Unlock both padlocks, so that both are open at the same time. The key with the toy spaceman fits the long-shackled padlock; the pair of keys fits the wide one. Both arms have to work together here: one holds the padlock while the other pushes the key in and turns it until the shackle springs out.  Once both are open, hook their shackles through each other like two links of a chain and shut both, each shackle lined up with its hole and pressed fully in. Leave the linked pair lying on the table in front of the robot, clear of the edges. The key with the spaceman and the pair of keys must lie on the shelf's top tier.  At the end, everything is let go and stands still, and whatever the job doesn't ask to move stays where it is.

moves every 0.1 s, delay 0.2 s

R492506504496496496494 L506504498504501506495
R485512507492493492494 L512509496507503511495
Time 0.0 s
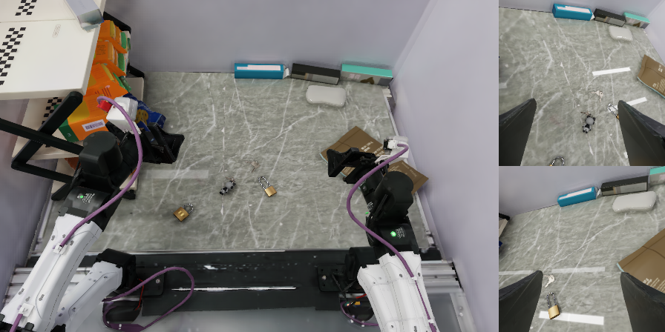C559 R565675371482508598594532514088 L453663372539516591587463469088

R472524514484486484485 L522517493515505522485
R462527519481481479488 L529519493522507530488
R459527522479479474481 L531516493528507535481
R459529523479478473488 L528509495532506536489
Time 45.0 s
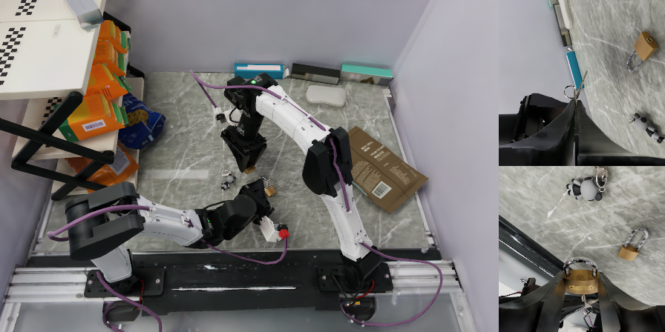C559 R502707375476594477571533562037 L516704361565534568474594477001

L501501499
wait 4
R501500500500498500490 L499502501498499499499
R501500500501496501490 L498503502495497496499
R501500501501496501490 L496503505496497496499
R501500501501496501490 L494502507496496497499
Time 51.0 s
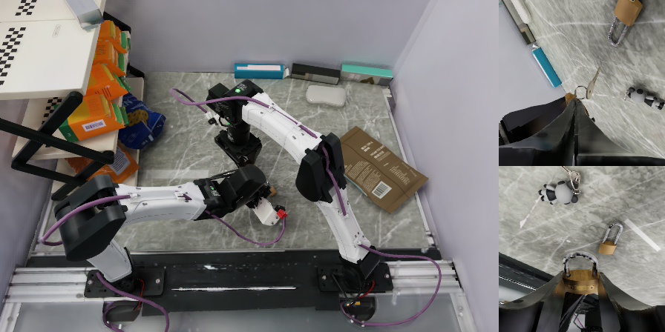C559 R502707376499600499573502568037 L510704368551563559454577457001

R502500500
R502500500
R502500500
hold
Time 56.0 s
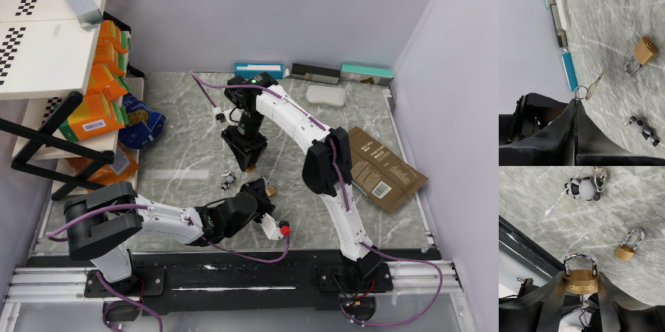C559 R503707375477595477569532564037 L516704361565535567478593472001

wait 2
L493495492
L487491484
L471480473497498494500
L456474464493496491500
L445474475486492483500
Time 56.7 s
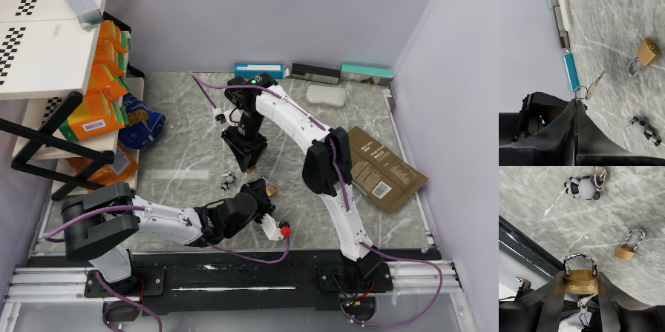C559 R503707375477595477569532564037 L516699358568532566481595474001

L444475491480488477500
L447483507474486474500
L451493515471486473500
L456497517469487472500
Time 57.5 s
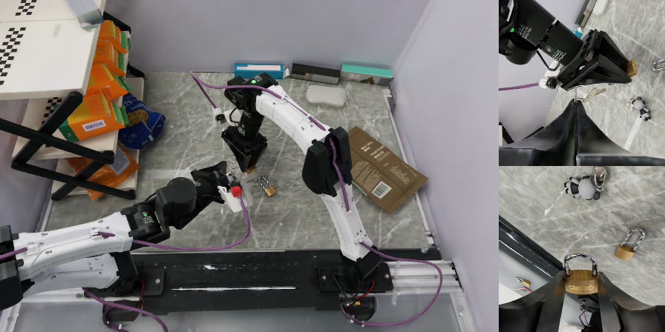C559 R503707375477595477569532564037 L487673360563513576547572449001

R492506494503500498490 L480482507478495474500
R479517484506500494490 L485487504481497479500
R466523476511500491490 L485489505482497482500
R455527470515500489490 L478481509483494481500
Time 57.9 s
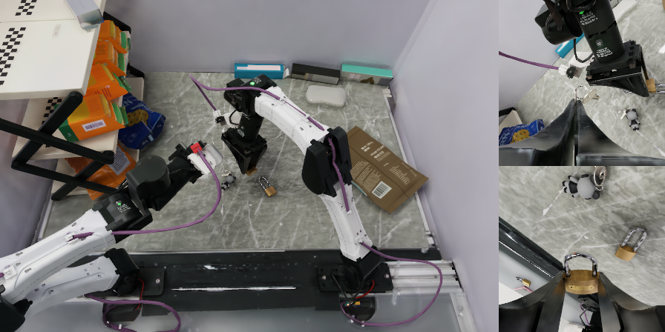C559 R502710373481595476570530564037 L478662365558507581571544445001

R451528470518501488490 L474472511484492480500
R454530476518503489490 L472466511485492480500
R459536481517505488490 L471466511485492482500
R472538491513506490490 L470465512486491485500
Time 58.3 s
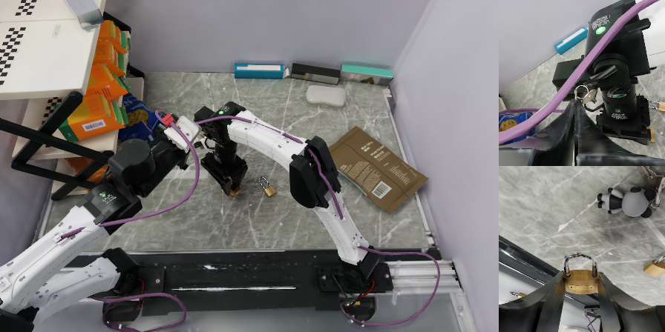C559 R488718358493599487568514572037 L469651370551504586584522450001

R482534502510507492490 L471465514487491488500
R491525510508506496490 L470463514489490492500
R495520513507505499490 L470465516489490496500
R495520511505503500490 L470467516490489498500
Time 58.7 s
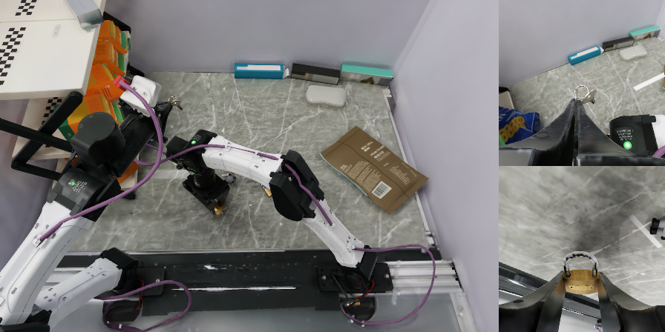C559 R482728353503600494570502571037 L457630374539497592592505461001

R497524508504502500490 L469466515491489500500
R498520507503502499490 L467474515491489501500
R498517507503502499490 L465481515491488501500
R497512507503501499490 L455490517491485501500
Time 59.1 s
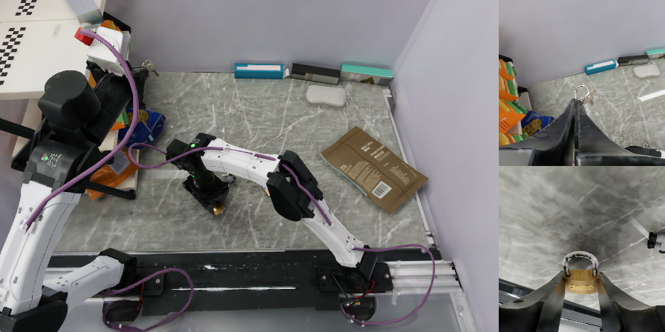C559 R481732354502600496571501570037 L447613380526498596596501474001

R498511506 L447491518491483501500
R500510505 L436498522491480500500
R500510505 L431506525491479500500
R500510505 L431515525490479499499
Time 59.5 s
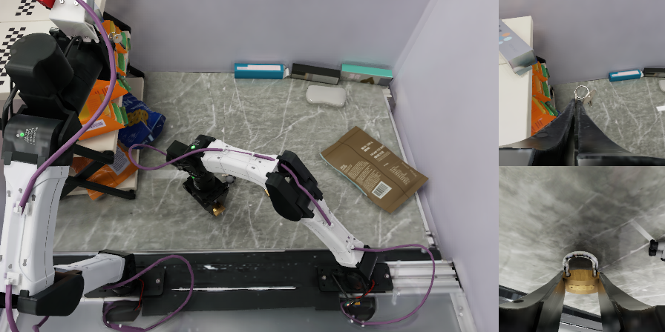C559 R481732354501600497572501570037 L430603385506499600600501494001

R500510505 L432518524491480499499
R500509504 L443520520491483498499
R499505503 L452523516491486498499
R499500503 L468527510490491498499
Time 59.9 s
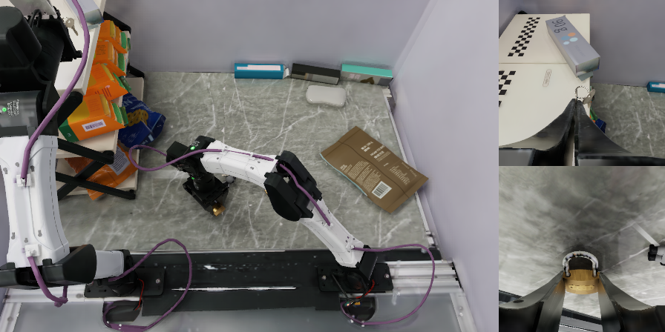C559 R481735355503600498572499570037 L407605392481505598598501518001

R499500503 L476531506489493497499
R499500502 L485531502489495497499
R499500502 L490531501489496497499
R499500502 L493528501491498498499
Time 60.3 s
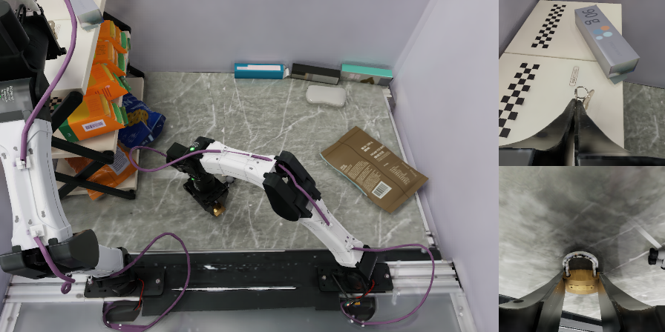C559 R481735355503600498572499569037 L399610395474511596597501526001

R499500502 L494526502492498498499
R499500502 L494524502492498498499
L495522502493498498499
L495521502493498498499
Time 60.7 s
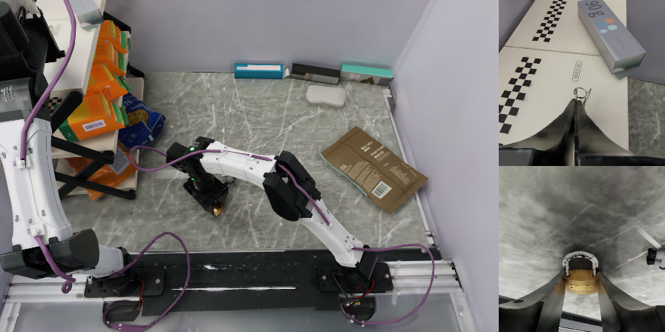C559 R481735355503600499572498569037 L398611395474513596597501526001

L495520502494498498499
L496519502494499498499
L497515502495499499499
L498508501497499499499
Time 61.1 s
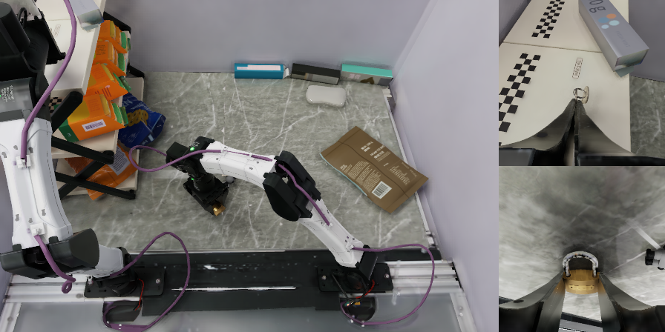C559 R481735355503600500572498569037 L398615395474517595596500527001

L500502500
hold
hold
hold
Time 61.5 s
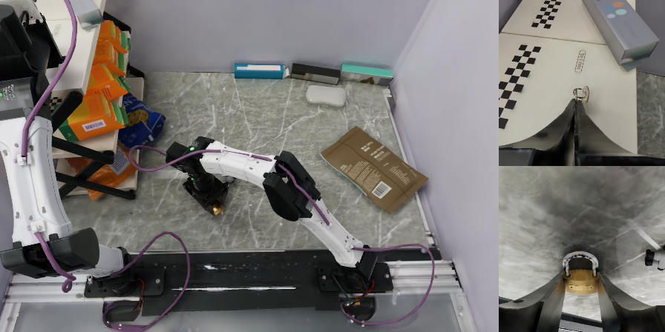C559 R481735356503600500572498569037 L397616395473519594596500528001

hold
R500500499499500501516 L501500500500501500529
R500500499499500500516 L501500500500501500529
R500500499499500500515 L501500500500501500525
L501498501
R501501498 L501498501
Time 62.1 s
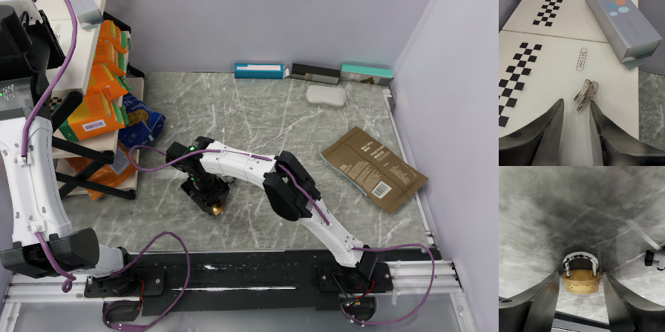C559 R480735356503600500572498569052 L397617395472520594596500529029

R501501498 L501497501
R501500498 L501497500
R501501499 L501497500
R502501499 L500497500
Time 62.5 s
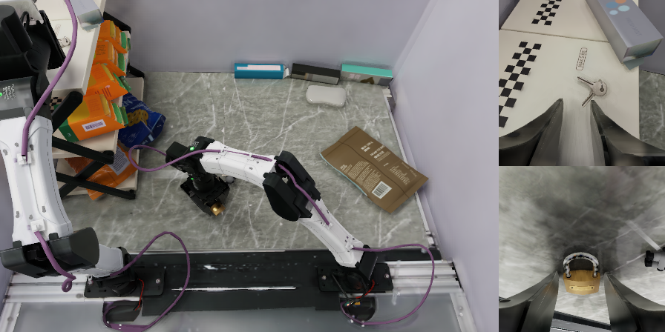C559 R480735356502600500572498569052 L397617395472520594596500528029

L502489494
L504481487
L517475479502502501500
L530473473502505501500
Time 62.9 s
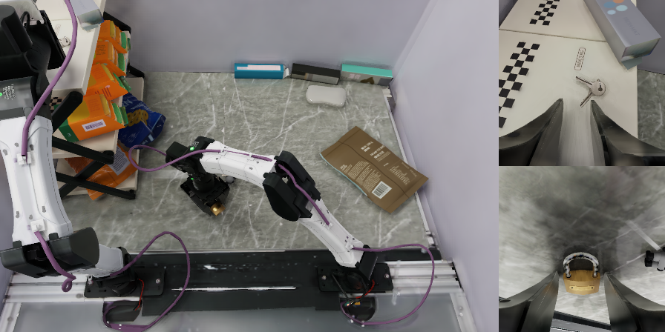C559 R480735356502600500572498569052 L397617394473521594596500528029

L547484471501508500493
L559490469501511500493
L564495467503511500489
L563500468503510500494
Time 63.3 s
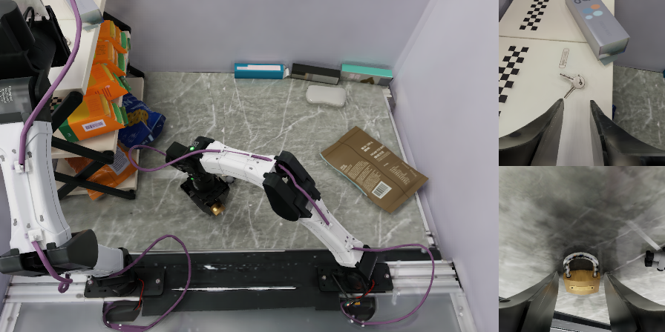C559 R480735356502600500572498569052 L410611390483519597598500517023

L560509471502510500500
L558511476502509500500
L554520476503510500500
L551523473504512500500
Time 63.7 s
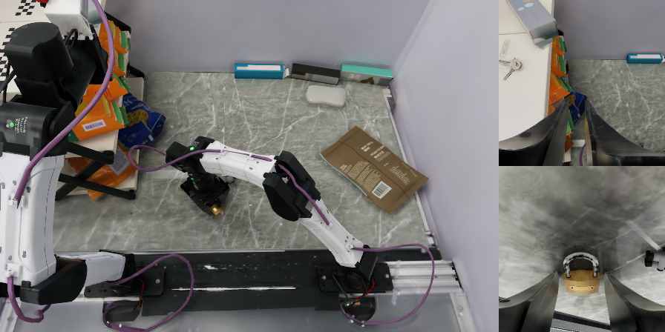C559 R480735356502600500572498569052 L434612380502517599600501498018

L542533468506515501500
L535535464508517500500
R501493500500501500500 L526535467509517500500
R501485500 L521529472509516500500
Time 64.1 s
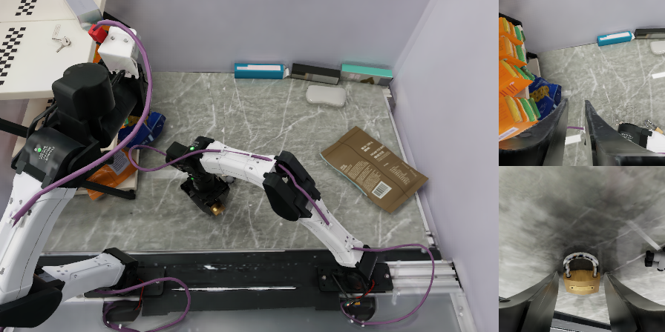C559 R480735356502600500572499569052 L452626370522519596597503478018

R501475502503506500500 L522531473510518500500
R500465505506510501500 L527540470509522501500
R499463510511517502500 L532550464508526502500
R498463514515522503500 L534552462508528503500
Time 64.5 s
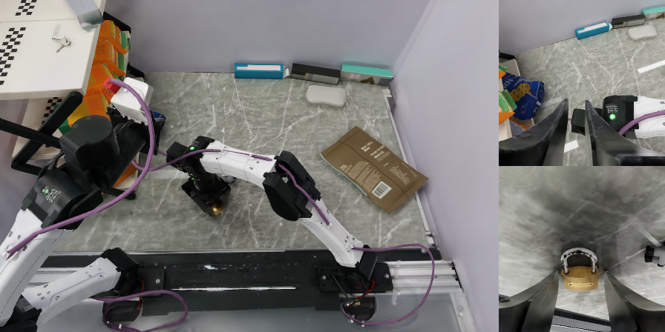C559 R482734355505600498574498567052 L457640360537514592592505462018

R500465517519526504500 L534550460509529502500
R500464519522528505500 L534551460509529502500
R500468520523529505500 L533552461508529502500
R495471523524529506500 L532550461508528502500
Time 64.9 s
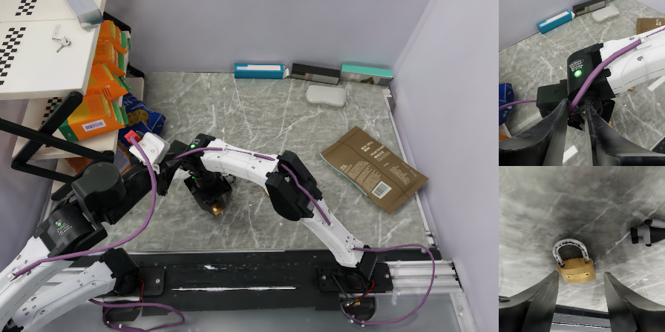C559 R484731356509599505585490551052 L466660348561512578578509438018

R494475522522526506500 L529542465508525501500
R494476520521523506500 L526537468508523500500
R494475517519519506500 L521527475507518499500
R493473515517516506500 L516520480507515499500
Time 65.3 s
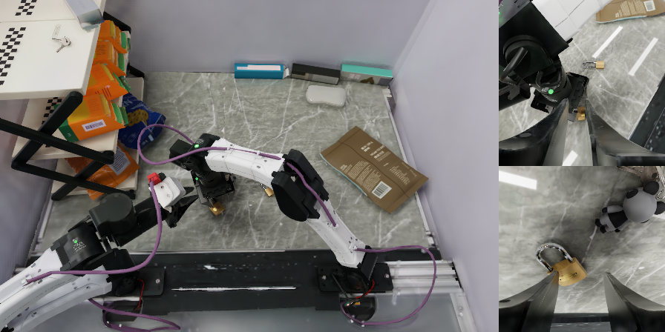C559 R485730360513598517594483528052 L475678337579512560558514420018

R494474517519518506500 L512510486506511499500
R495474517520520506500 L509504490505508498500
R497474521525528505494 L506500494504505498500
R498472524529535505494 L505499495504503498500
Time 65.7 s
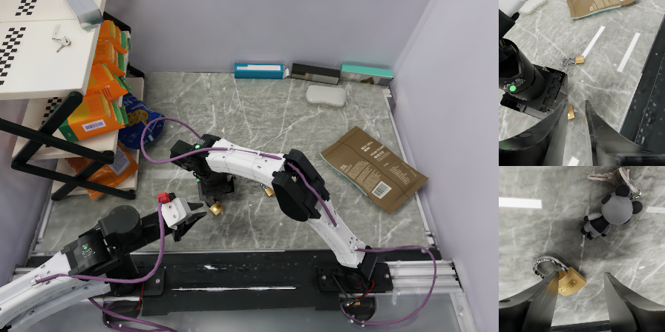C559 R486730363517596524598480510052 L478684333585511551549516414018

R499471526532540505493 L503498497503502499500
R501471527533542505500 L503499498503502499500
R502475526531540503500
R505482522528537501500
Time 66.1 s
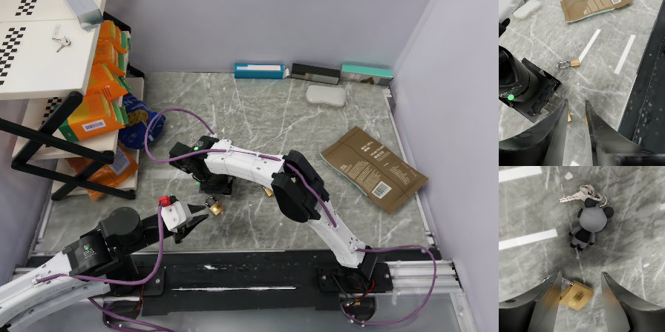C559 R486727367524589538595485474044 L479684331587510549547517413018

R507487517523529499500
R508487512519522498500
R506483509515513498500
R503482508512507499500
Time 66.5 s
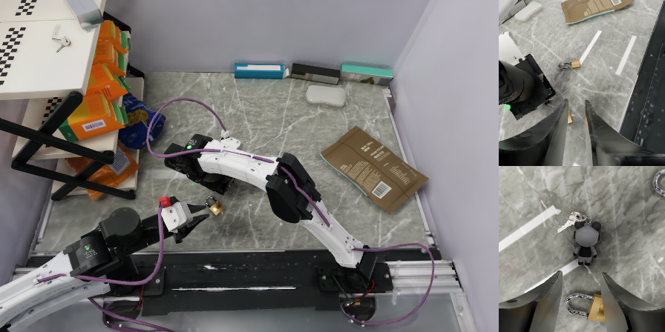C559 R487727372537582543583492444044 L479683332587509549547518413018

R502483506509503499500
R501484505508501499500
R500485505507500499500
R500485505507500499500
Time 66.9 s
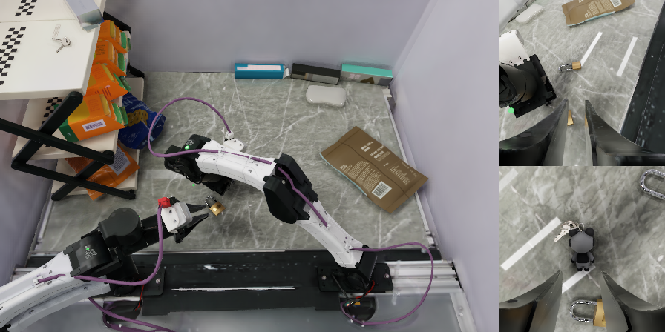C559 R487726373540580544579495438044 L480683332587508549547519414018

R499486504506499499500
R499489504505499500500
R500493502
R500495502
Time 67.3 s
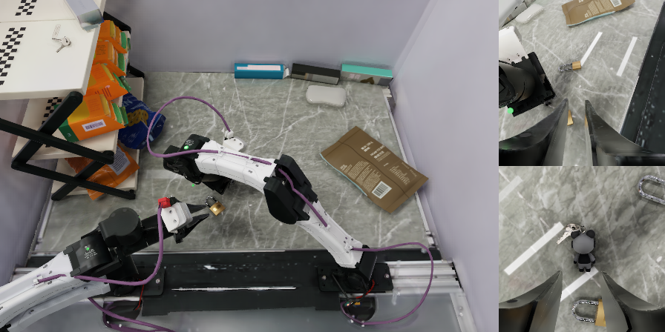C559 R487724374541577548579497438044 L480683332587508549547519414018

R500496501
R500497500
R500497500
R500497500
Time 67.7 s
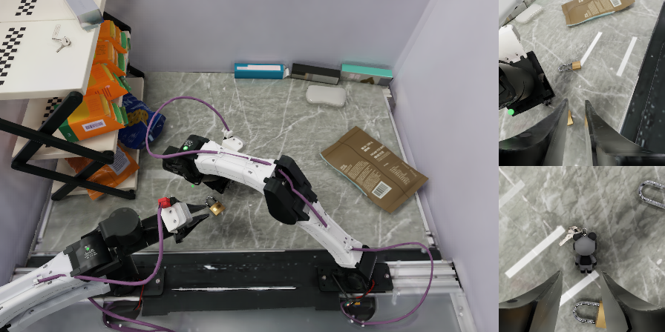C559 R487723374541576550579497439043 L480683332587508549547519414018

R500497500
R499497499
R499497499
R499498499
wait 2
R498502500
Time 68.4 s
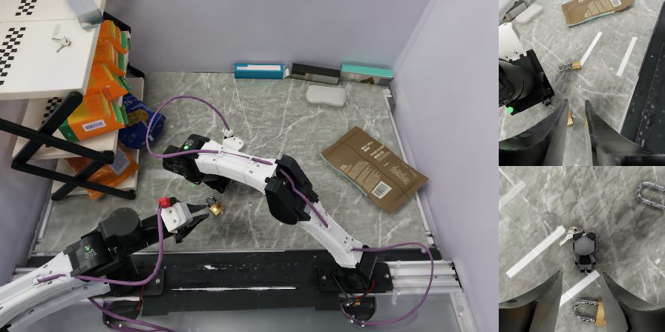C559 R488722374541576550579498439044 L480683332587508549547519414018

R498502500
R498502500
R499502500
hold
R504509504500498499500
R508515506500497499500
R510518508500496498500
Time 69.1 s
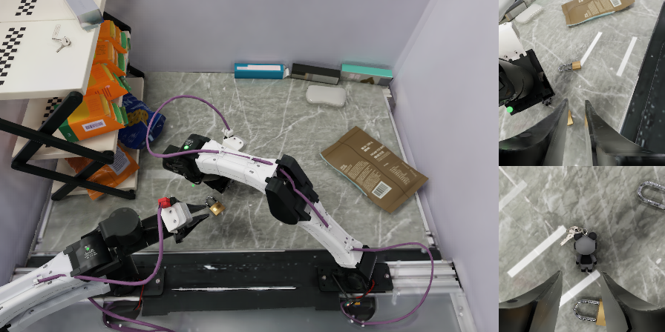C559 R487723374540577550579499439044 L480683332587508549547519414018

R507513511501496500500
R503507516503497502500
R504504516503498502500
R503501514503499502500
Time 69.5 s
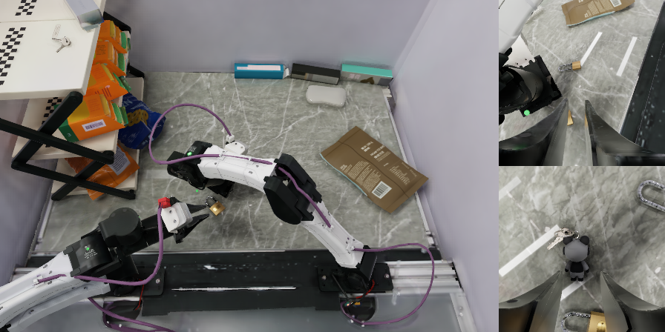C559 R490729374540577550581495442044 L480683332587508549547519413018

R504501512
R505502512
R506503512
R506503513
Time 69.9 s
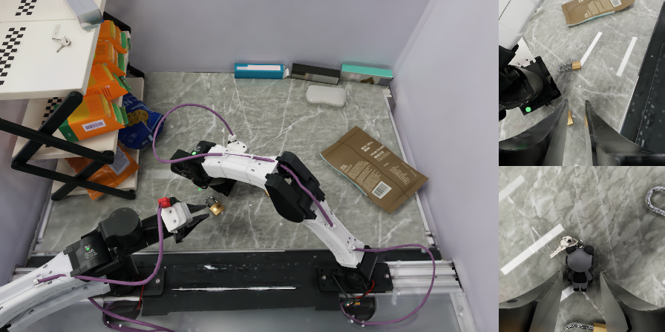C559 R491731376538577551582497443044 L480683332587508549547519413018

R505501511
R505499509
R504498507
R504497506
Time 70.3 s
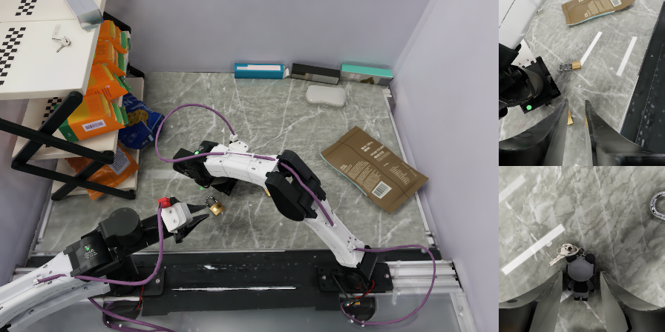C559 R491733377538577551582497443044 L480683332587508549547519413018

R504497506
R505497506
R504497506
R504497505
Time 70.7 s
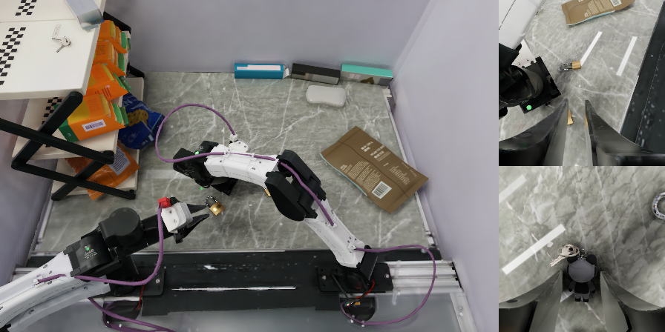C559 R491733378538577551582498443043 L480683332587508549547519413018

R502497503
R500498501
hold
hold
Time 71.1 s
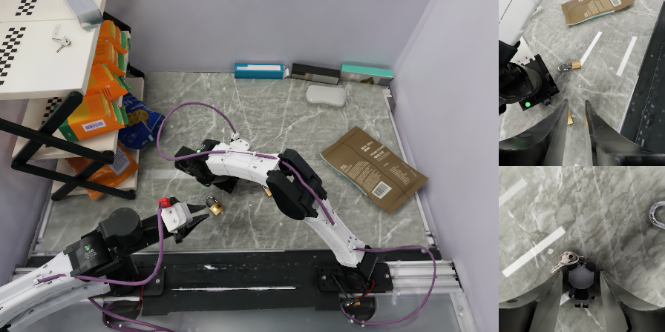C559 R492732379539576552582498443043 L480683332587508549546519413018

hold
hold
R500501499500500500476
R500501499500500500476
R499501499500500500483
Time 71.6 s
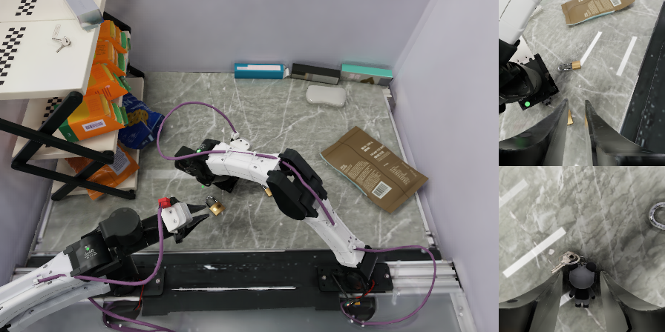C559 R492732379539576552582498443037 L480683332587508549546519413018

R499501499500500500491
R499500499500500500491
R500500499500500500491
R500501499
R500500499
R496493494
R492486489
R491471484499490501490
R491459480498481502490
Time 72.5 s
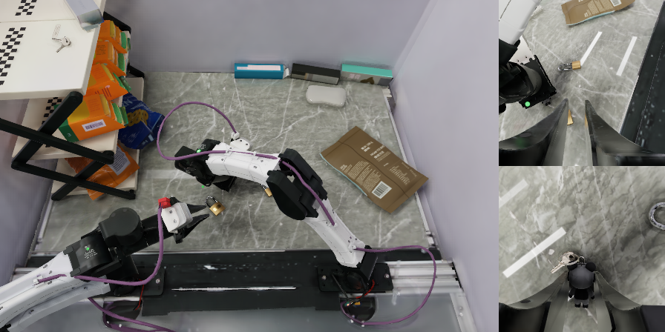C559 R492731379539576552582498443029 L480683332587508549546519413018

R499457483497469504490
R503459491496461506490
R503469498495455508490
R498477504495451509490
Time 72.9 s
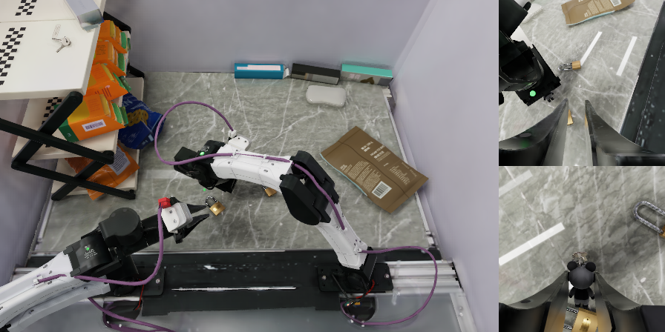C559 R494719372526577558592497462029 L480683332587508549546519413018

R496482508495449509490
R493482507495447509490
R490479506495445511490
R489477503495444512490
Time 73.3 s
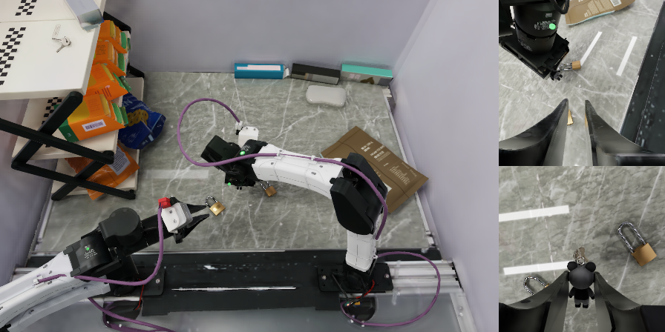C559 R501712372498582558600501502029 L480683332587508549546519413018

R491477501495444512490
R491477498496444511490
R490481496496451510490 L503502509500501499500
R489485494497457510490 L506505517501503499500
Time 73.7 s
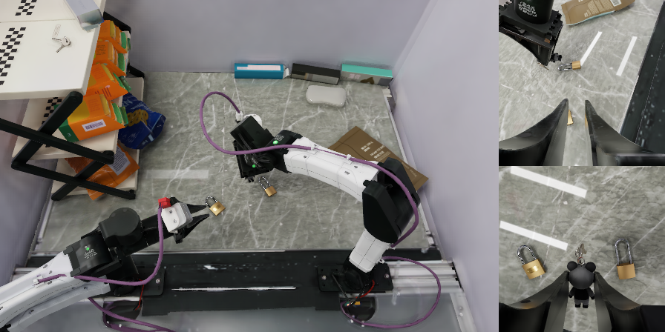C559 R504705374469584545589509544029 L480683332587508549546519413018

R489485493497462510490 L510507527501504498500
R490481494497464510490 L514507531502507497500
R492477496497465511490 L518501528504511495500
R493476497497465511490 L519494527507512493500
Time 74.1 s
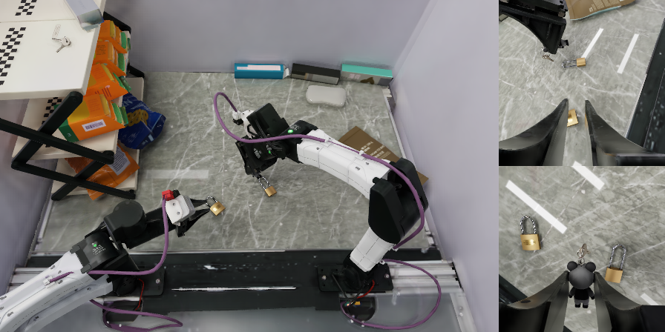C559 R506704373455584529570514570029 L480689339586512549547517413018

R494480495496465510490 L519489526509513491500
R495485493495466509490 L519487527510512490500
R495489492493466509490 L517487528510511490500
R497491491492466509490 L516487529511510491500
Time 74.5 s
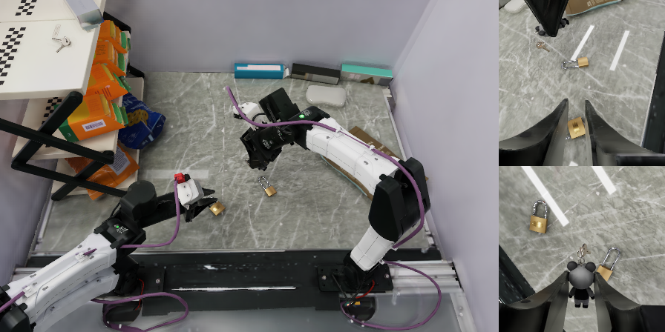C559 R508696374444582516549517586029 L485693349590512542540514410018

R498490492492466509490 L515484531512510491500
R498489491492466509490 L515479534513509490500
R498489490492467510490 L515473537514509489500
R499489488491468510490 L515473537514508490500
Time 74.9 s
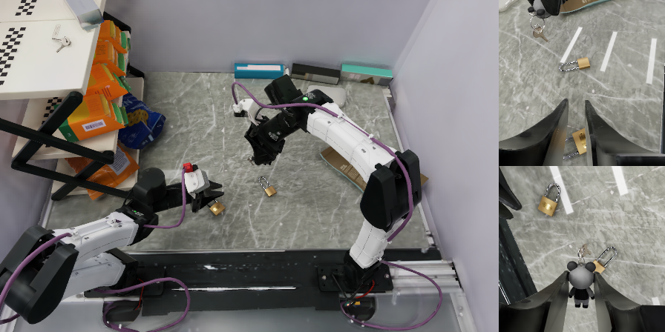C559 R510692375441581498524520595029 L488701357593511534533510406018

R499491487491473510490 L512475531513507491500
R498493488491477509490 L510477525511506492500
R495496488491484509490 L505479516508504494500
R492497490491490509490 L502481512506502495500
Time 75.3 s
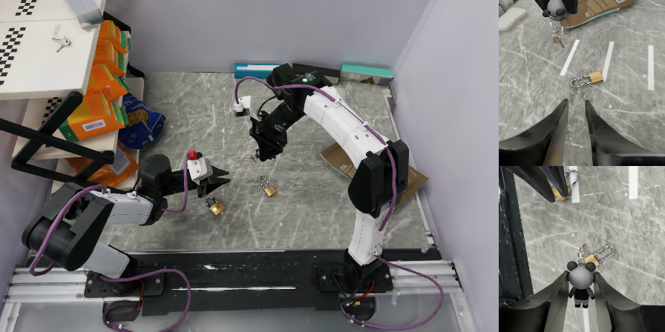C559 R512689374443580482500522597029 L492699366596504528528515405018

R491499493492494508490 L500483509505500496500
R490499496492497508490 L500486509504500497500
R489499498493498508490 L500488509503499497500
R488499499493498509490 L500489509502499498500
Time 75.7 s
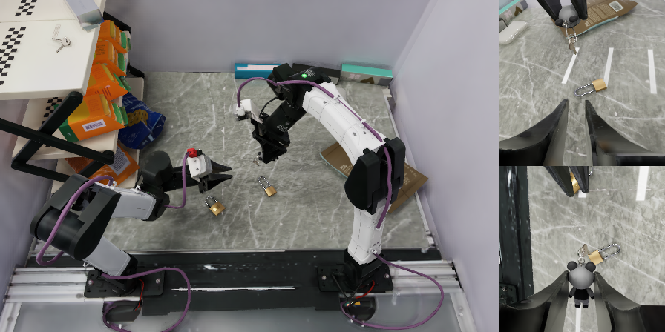C559 R513689372444580476493524597029 L493697366597500526526518405018

R489499499494499508490 L499491508
R490497498495499507490 L499495506
R492495497497499506490 L499499502
R494494497498499505490
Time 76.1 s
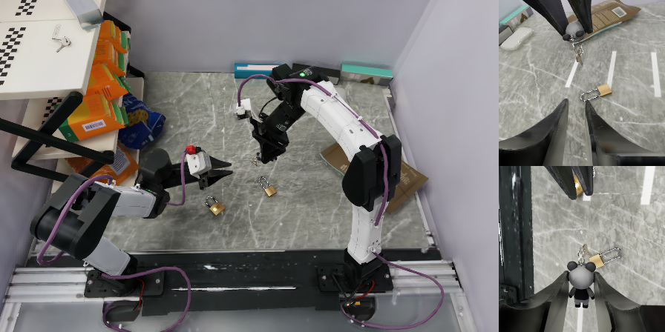C559 R512690373442577472491528596029 L493694369596498527527520406018

R497497497498500503490
R499499499
hold
hold
